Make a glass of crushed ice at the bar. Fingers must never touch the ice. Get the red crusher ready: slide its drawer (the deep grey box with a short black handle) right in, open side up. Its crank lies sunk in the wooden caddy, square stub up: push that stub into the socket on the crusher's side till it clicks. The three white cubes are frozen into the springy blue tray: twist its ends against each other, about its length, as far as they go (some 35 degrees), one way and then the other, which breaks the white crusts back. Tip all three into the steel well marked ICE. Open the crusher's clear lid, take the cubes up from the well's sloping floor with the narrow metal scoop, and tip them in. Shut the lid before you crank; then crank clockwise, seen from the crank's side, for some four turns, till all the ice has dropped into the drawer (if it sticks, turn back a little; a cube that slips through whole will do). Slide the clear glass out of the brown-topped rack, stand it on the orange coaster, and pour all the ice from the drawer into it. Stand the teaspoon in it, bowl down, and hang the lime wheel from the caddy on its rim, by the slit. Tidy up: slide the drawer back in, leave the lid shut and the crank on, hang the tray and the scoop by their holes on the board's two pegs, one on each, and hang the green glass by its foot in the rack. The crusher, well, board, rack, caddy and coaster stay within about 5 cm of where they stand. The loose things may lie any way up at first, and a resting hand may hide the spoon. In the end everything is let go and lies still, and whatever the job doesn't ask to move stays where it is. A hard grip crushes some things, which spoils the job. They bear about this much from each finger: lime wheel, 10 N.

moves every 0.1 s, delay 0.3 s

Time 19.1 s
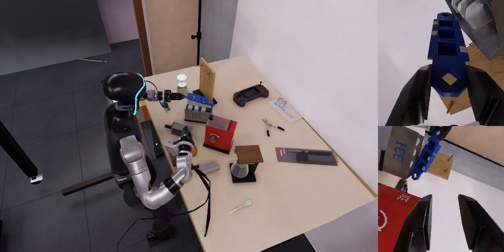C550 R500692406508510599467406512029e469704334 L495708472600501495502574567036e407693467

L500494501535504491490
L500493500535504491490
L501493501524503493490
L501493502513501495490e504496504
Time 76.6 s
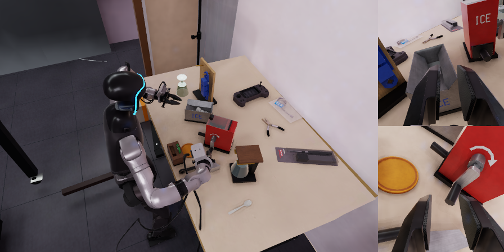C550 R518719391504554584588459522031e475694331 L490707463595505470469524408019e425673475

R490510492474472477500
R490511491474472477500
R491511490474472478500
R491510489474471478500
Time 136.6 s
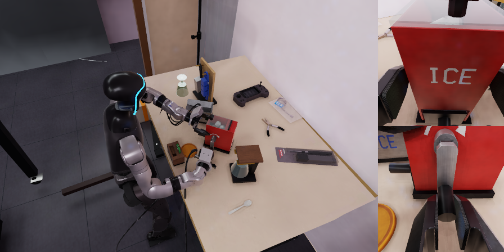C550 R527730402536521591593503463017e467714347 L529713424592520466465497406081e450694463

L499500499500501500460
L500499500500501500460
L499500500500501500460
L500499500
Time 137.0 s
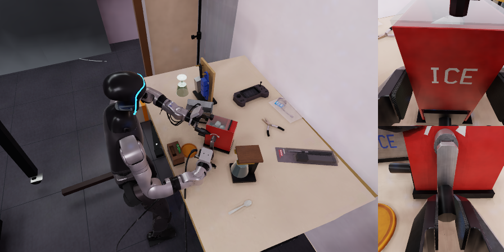C550 R527730402536521591593503463017e467714347 L530713424592521466466498406070e450694463

L500499500
hold
hold
R490498504
R480495508
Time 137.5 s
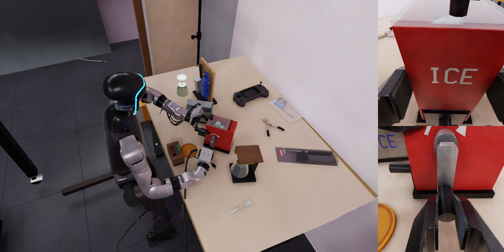C550 R527730402536521591593503463017e466714347 L530713424592521466465498406070e450694463

R475487510
R477481511
R483474509
R485467509502497499490
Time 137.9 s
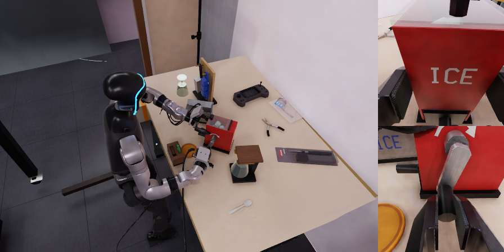C550 R521728403537522590592503461017e463715345 L529713424591521465465498406070e450694463

R494463506503498499490
R501461503504499498490
R512463499503500498490
R519469495
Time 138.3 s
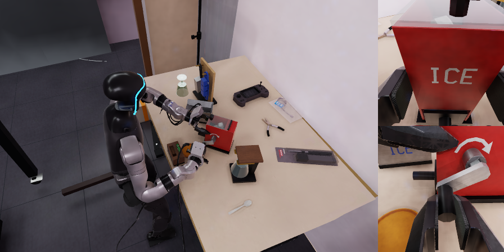C550 R517722404535525590593504463017e462714343 L529713424591521465465498407070e450694463

R528473491503502497490
R534479487503503496490 L499500498
R534494487502503499490 L499500498
R534504486501503501490 L499500497
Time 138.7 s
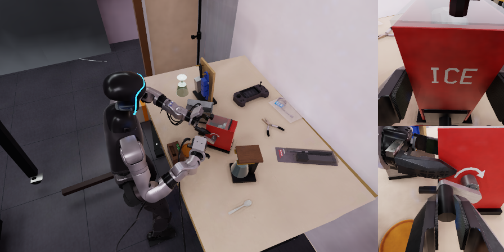C550 R520711404533523592594502466017e467712343 L530713425592521466466498406070e450694463

R529515488 L499500497
R525522490 L499500497
R518528493 L499500497
R513533495 L499500497
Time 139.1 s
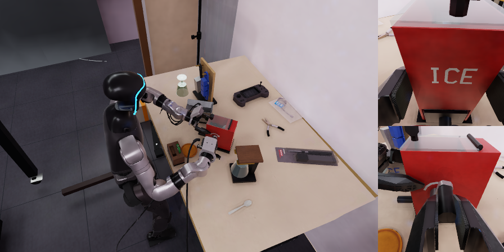C550 R533710399535520591593502464017e474709344 L530713425592521466466498406070e450694463

R505538497498502502490 L499500497
R501545498496504504490 L499500497
R489540503497501504490 L499500497
R483529507 L499500498
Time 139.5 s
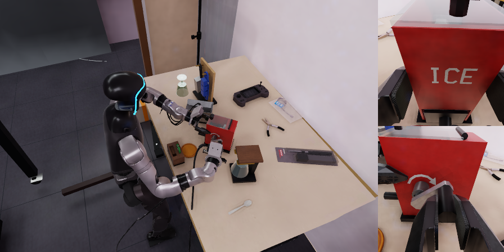C550 R537716398536517592593500464017e475710346 L530713425592521467466498406070e450694463

R475525509498499503490 L499500498
R470521512498499503490 L499500498
R471506512 L499500498
R472499512 L499500498
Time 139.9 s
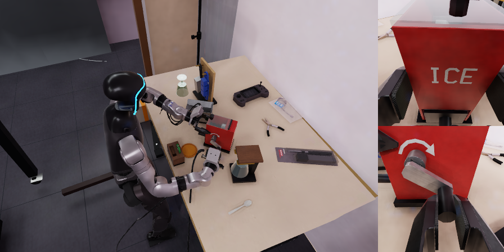C550 R531728400536520591593502463017e470712347 L530713425592521466466498406070e450694463

R473490511 L499500498
R473484512500497501490
R478476511501497501490
R486471508
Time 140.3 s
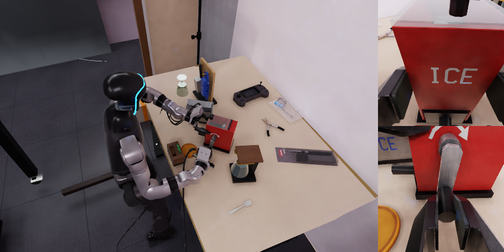C550 R523728403539521590592501460017e463715346 L529713425592521465465498406070e450694463

R495468504
R501466501
R512469497
R519473494
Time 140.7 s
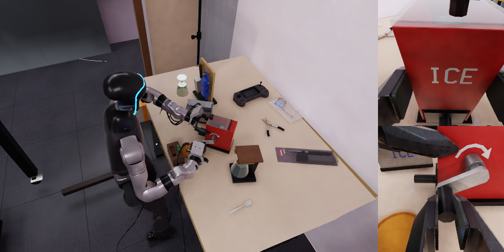C550 R517720405535522591593502463017e462714344 L529713425592521465465498406070e450694463

R526479490
R531485488501503499490
R533497487501503501490
R531507487
